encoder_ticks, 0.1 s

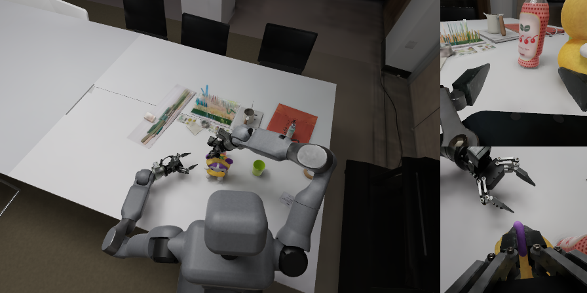R joints -117 -75 78 87 105 -26 -27, 500 131 194, 7 55 -83, 98 -19 -4, 12. L joints 55 -42 -18 -84 -43 -5 52, 534 224 87, 57 -81 -14, -82 -57 0, 87. Camera -130 38 1289, 54 2 -84, 8 -100 2
720,1194,2937,3043,3242,1751,1745,12,2669,1574,1844,1091,1560,1989,2641,87

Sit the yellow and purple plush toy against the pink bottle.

718,1173,2939,3026,3239,1744,1736,0,2669,1574,1844,1091,1560,1989,2641,88
